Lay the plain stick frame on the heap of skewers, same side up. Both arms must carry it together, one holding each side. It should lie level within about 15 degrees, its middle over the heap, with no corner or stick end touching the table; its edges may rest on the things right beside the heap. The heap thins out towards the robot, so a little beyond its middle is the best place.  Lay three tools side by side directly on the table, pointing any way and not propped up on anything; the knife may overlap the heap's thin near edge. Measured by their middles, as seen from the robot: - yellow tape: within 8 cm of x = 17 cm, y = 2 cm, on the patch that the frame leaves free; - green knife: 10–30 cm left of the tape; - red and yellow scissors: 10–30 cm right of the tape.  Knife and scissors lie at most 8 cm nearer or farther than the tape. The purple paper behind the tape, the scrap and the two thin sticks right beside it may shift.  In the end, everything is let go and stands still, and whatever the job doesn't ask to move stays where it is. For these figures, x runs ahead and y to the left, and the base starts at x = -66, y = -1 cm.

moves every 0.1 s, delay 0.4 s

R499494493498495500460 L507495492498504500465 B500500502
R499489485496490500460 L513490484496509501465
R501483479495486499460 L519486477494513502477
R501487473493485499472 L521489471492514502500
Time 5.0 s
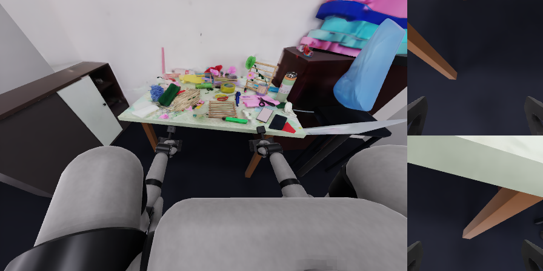C546 R586656386515566574598478500089e574603268 L446655386491566575598518496089e452603268

R500492477494488499488 L517493477494511501500
R500490478495488499500 L516492478494511501500
R499487475494486500500 L519490474493513502500
R502488479494489499500 L518489478495512502500
R505487480495489498500 L516490478495511502500
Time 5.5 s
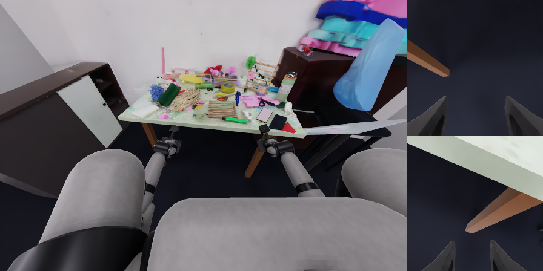C546 R586649379502570571596478519029e584600262 L454649378501571571596519479052e446602262

R500485476494486499500 L519490473492513501500
R502487479495488499500 L519490477494512501500
R504488480494489499500 L516489479495511502500
R500487477493486500500 L518487476493513502500
R501487481495488499500 L518488479494512501500
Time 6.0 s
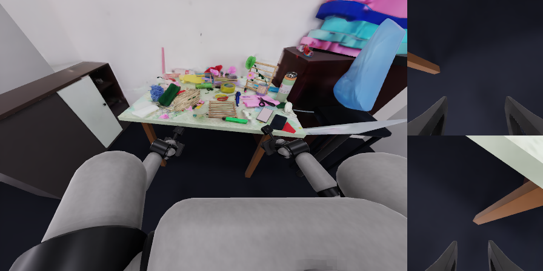C546 R584643370489576564590480539027e595595255 L460644369511576564590519462052e437599259

R502486484495487498500 L514486481495512502500
R497485482493483500500 L518485476493515502500
R500476482493481498500 L518482477492518502500
R500472482493481498500 L511480484492517502500
R497468482492480499500 L509469485492516503500e476453524
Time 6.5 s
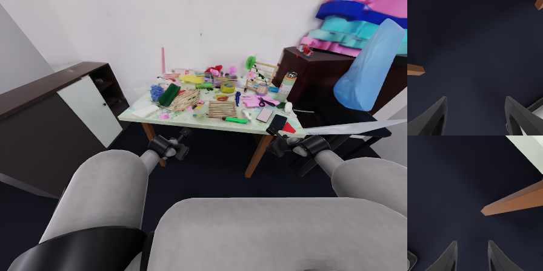C546 R585636359476582552578485560027e608583251 L471638357523583550579515440052e427591259

R498466484492480499500 L512457483493517503500e478447525
R499464490493480499500 L507450491494517503500
R498465493493481499500 L501452497494516503500
R500480497495489499500e507474510 L498472499496509502500
R502488503500496498500e503485506 L496490502499503502500e497480505
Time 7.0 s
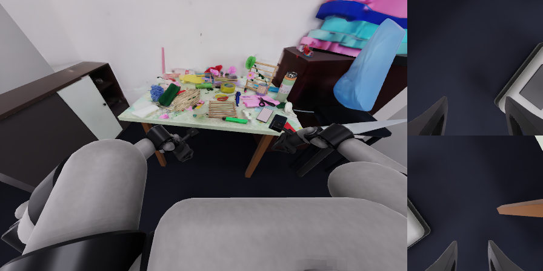C546 R584625352464587533558493581027e616570250 L479630346533590530560505420052e418577265

R501497502 L499502498e499492501
L498501500
L498498503
L498499503
L498499503
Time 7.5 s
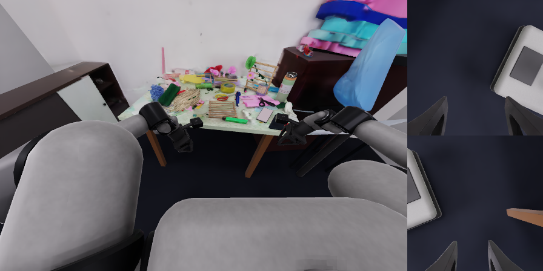C546 R584612349459590516538501593027e620557254 L482614343535592515542498409052e413558273

L499499502
hold
hold
hold
B505499500
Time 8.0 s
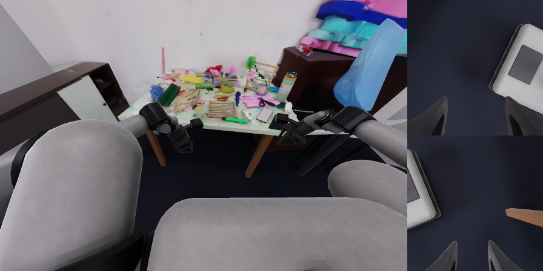C546 R584612349459590516538500593027e620557254 L482614342535593514542498409052e413557273

B510499500
B515498500
B518497500
B519496500
B519496500
B519496500
B519496500
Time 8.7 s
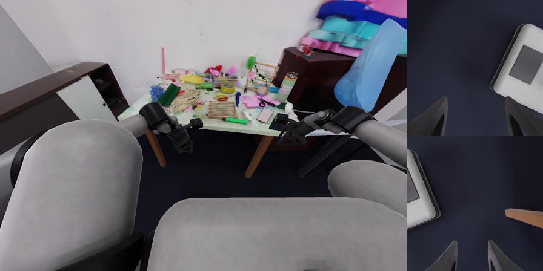C546 R584612349459590516538500593027e620557254 L481614343535593515542499409052e413557273

B519496500
B519496500
B519496500
B519496500
B519496500
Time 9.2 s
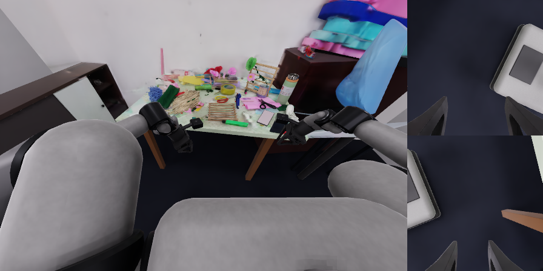C546 R587613347459590516538500593027e623557252 L484614341535593515542499409052e416557271

B519496500
B519496500
B519496500
B520496500
B520496500
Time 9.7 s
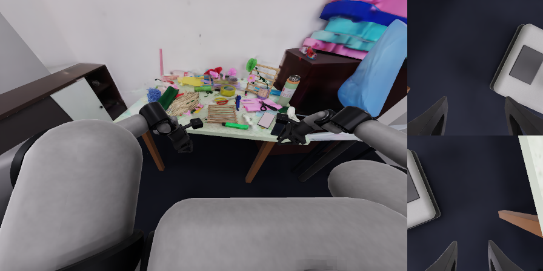C546 R586612348459590516537500593027e623557253 L484613342534593515542499409052e416556272

B520496500
B519496500
B519496500
B519496500
B519496500
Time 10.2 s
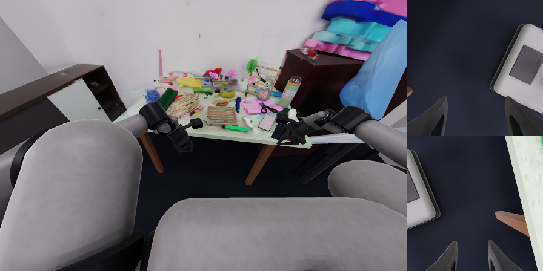C546 R582614349459590516537500593027e619559254 L479615342534593515542499409052e412558273

B519496500
B519496500
B519496500
B519496500
B519496500
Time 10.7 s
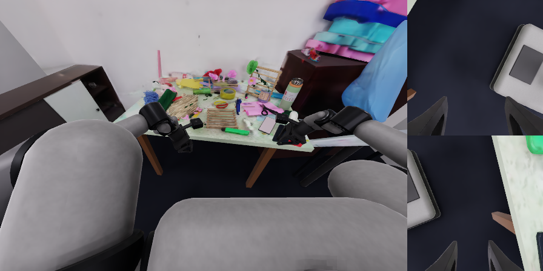C546 R585613348459590516538500593027e622558253 L483615342535593515542499409052e414558273

B519496500
B519496500
B519496500
B519496500
B519496500
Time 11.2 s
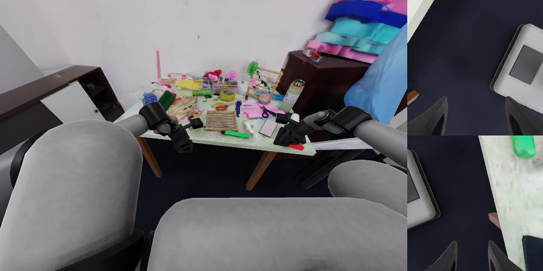C546 R584616347459590516537500593027e621560253 L482617341535593515542499409052e413560272

B520496500
B520496500
B520496500
B519496500
B519496500
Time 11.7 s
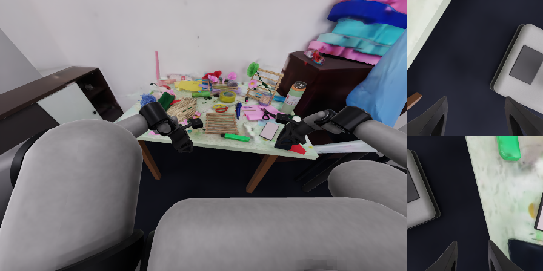C546 R586613348459590516537500593027e623557253 L483614341534593515543499410052e415557271

B519496500
B519496500
B519496500
B519496500
B519496500
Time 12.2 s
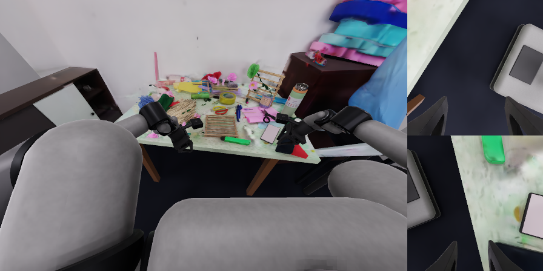C546 R587611349459590516537500593027e624555254 L484612342534593515543499410052e416555272

B519496500
B519496500
B519496500
B519496500
B519496500
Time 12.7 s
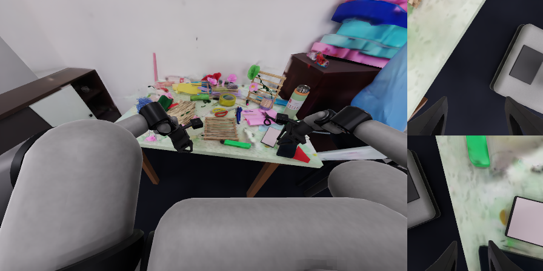C546 R585609348459590516537500593027e622554253 L483610342535593515542499409052e414554272

B519496500
B520496500
B520496500
B520496500
B519496500
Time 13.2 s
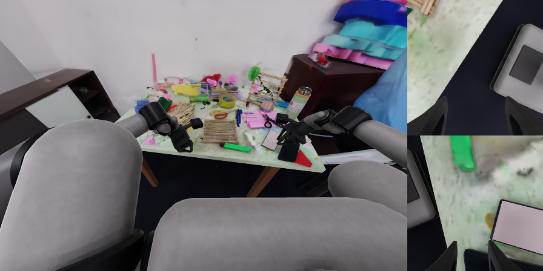C545 R586611350459590516537500593027e623556255 L483613343534593515543499410052e416556273

B519496500
B519496500
B519496500
B519496500
B519496500
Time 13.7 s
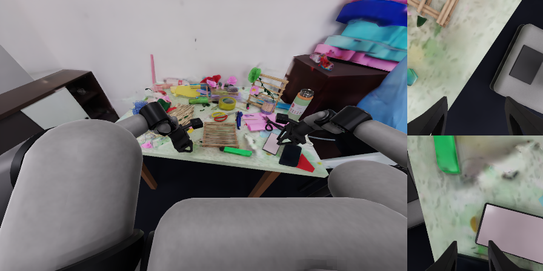C546 R589610349459590516537500593027e627555255 L487611342534593515543499410052e419554272

B519496500
B519496500
B519496500
B519496500
B519496500
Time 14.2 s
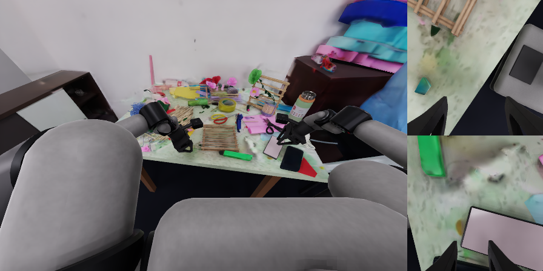C547 R585613346459590516538500593027e621558251 L482614340535593515542499409052e414558271

B519496500
B519496500
B519497500
B520497500
B520496500
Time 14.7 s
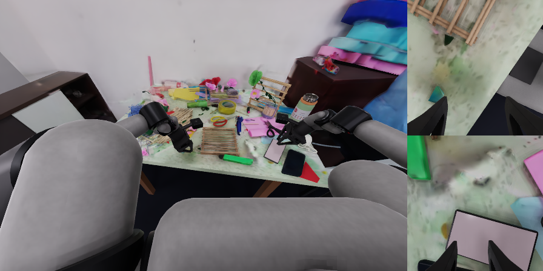C546 R589616349459590516537500593027e626561255 L486617342534593515543499410052e419560272

B520496500
B519496500
B519496500
B519496500
B519496500
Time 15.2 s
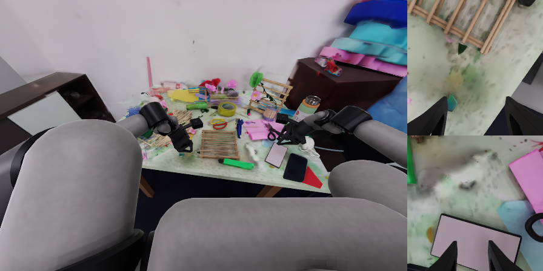C546 R584615349459590516538500593027e620560254 L481617343535593515542499409052e413560274

B519496500
B519496500
B514497500
B509498500
B505498500
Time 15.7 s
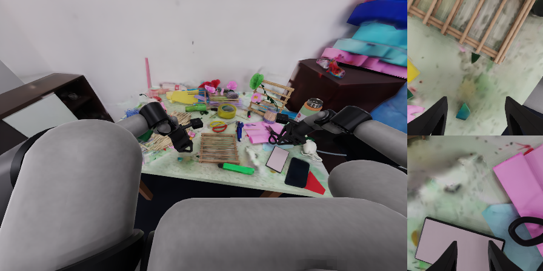C546 R588613349459590516537500593027e625558254 L485614342534593515543499410052e418557271

hold
hold
hold
hold
L513500496500503500500
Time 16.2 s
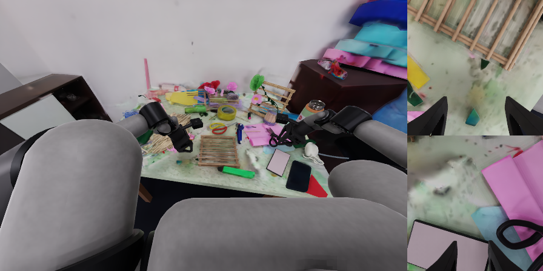C546 R586613347459590517538500592027e622558251 L483614341535593515542499409052e415557272

L525501492500507500500
L535500489500510500500
L537498489501510500500e512494518
L534498490500510500500e512492518
L533498493501510500500
L536498493501511500500
L537500488500511500500
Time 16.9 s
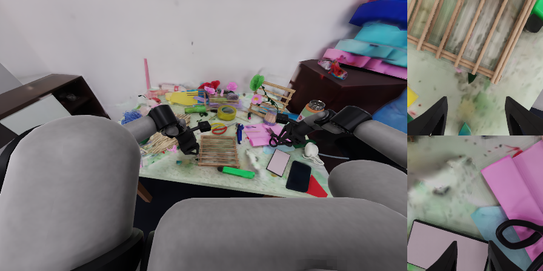C546 R586613346459590517538500592027e622558251 L491615338535593513535500406052e417558275

L536501490500511500500
L535503490500511500500e519493521
L535503489499511500500e520492520
L535501491501510500500
L537503491501510500500
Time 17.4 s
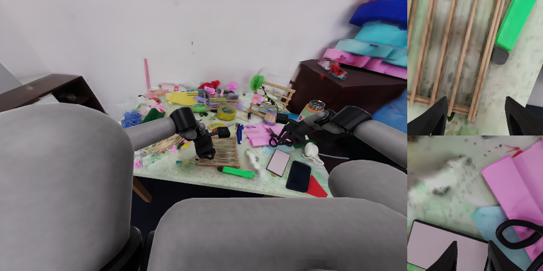C546 R586613346459590517538500592027e622558251 L509616332536593506516501401052e425557284

L536506488500510500500
L535507488499510500500
L535506489500510500500
L532507489500509500500
L522504492500506499500
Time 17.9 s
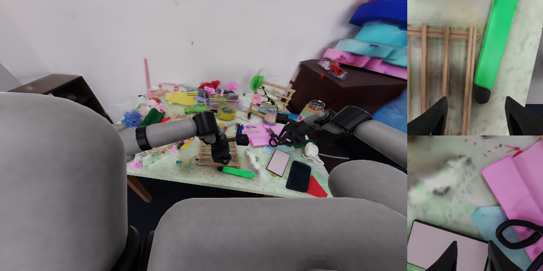C546 R586613346459590517538500592027e622558251 L523618328535594501501501400052e434557292

L517503494499505500500
L516505493499506500500
L516506492499506500500
L514503493500505500500
L510503496500503501500
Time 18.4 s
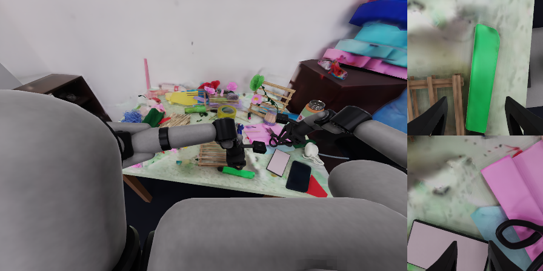C546 R586613346459590517538500592027e622558251 L539622323535594496487501401052e445559298

L509502496499503500500
L508502496499503500500
L507503496499503500500
L508503495500503501500
L507502496
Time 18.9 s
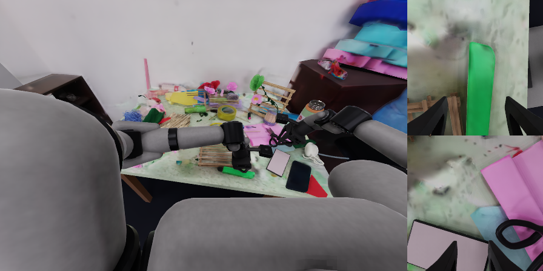C546 R586613346459590517538500592027e622558251 L544624321534594494481501402052e450560300

L504501496
hold
hold
hold
hold
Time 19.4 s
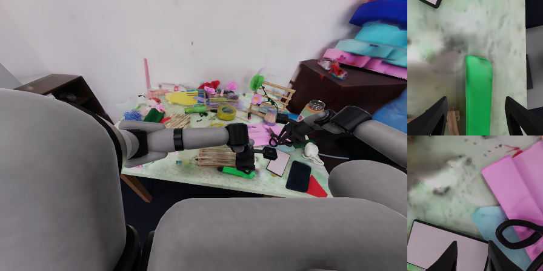C546 R586613347459590517538500592027e622558251 L548625320534594493477501403052e453560301

hold
hold
hold
hold
hold
L501506498499502500500
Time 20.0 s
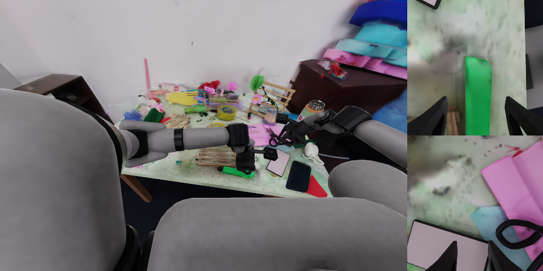C546 R586613347459590517538500592027e622558251 L548625320534594493477501403052e453561301

L502512497498503500500
L503514497
L504512498
L503512497
L502513499
L503512500
L503512501
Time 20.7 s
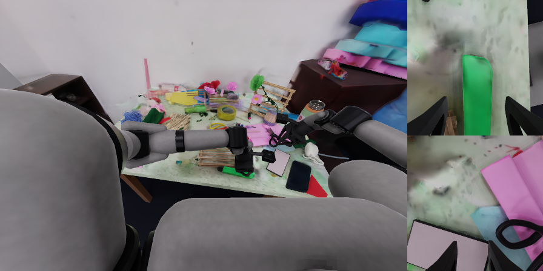C546 R586613347459590517538500592027e622558251 L547629319532594491475499403052e454561301

L503506500
L503501501
L503499502501500499460
L503499501501500499460
L503499502501500499461
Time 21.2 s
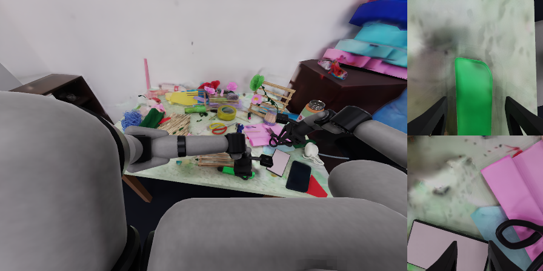C546 R586613347459590517538500592027e622558251 L547636318532594489475497403052e455564300

L502498501501500499469
L502498501501500499469
L501499501501500499469
L500487499
L500475497
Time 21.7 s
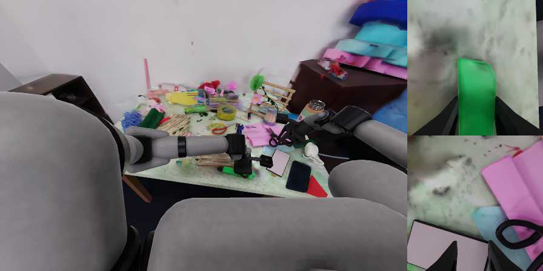C546 R586613347459590517538500592027e622558251 L548636318532594489475498403032e455565300

L499462495
L497456497
L496472499
L497490500
L496501499
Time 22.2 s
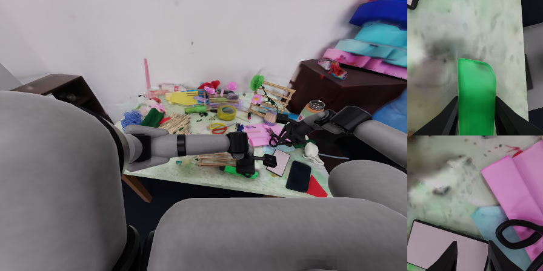C546 R586613347459590517538500592027e622558251 L549630317534594490473500404032e454563300

L497501498
L497501498
L497501499
L498501499
hold
